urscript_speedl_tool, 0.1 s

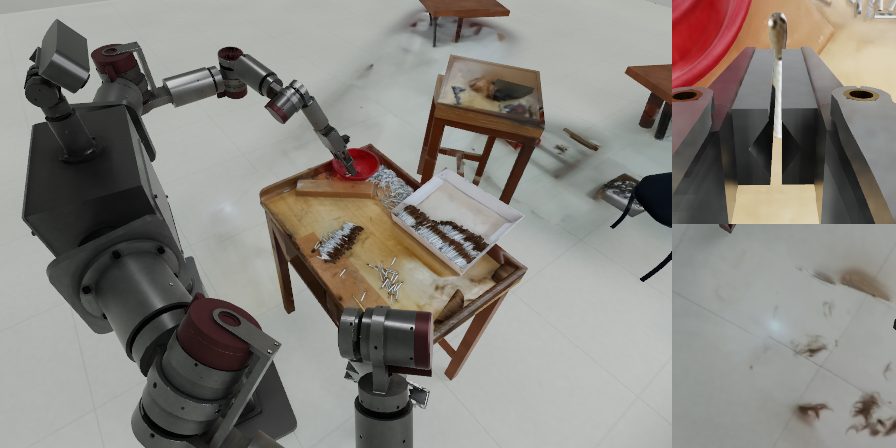R 110 767 263, 26 96 12, 89 -19 -41, 82. L 53 799 1009, 44 89 13, 54 -15 -83, 3. Camera 917, 0 73 69, 100 0 0

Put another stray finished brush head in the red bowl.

speedl(in_tool([0.000, 0.000, 0.000, 0.00, 0.00, 0.00]), a=5) # right
rq_move(1) # right
speedl(in_tool([0.204, -0.202, 0.047, 0.00, 0.12, 0.03]), a=5) # left
rq_move(255) # left
